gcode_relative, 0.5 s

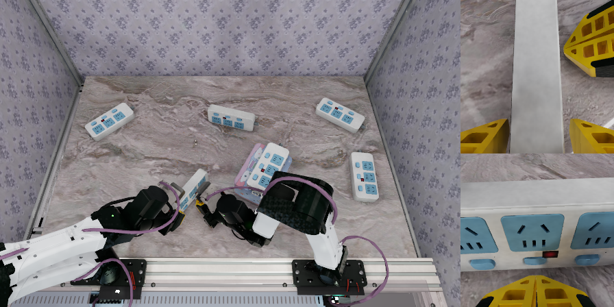R 211 62 19, 55 73 -41, 80 -60 0, 0. L 170 140 51, 51 -37 -78, -59 -81 0, 45. Camera -172 -30 932, 52 0 -85, 0 -100 0

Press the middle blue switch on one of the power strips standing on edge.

T1 G91 G1 X6.0 Y8.0 Z-0.1
T2 G91 G1 X0.0 Y0.0 Z0.0 A0.0 B0.0 C0.0 S20.9
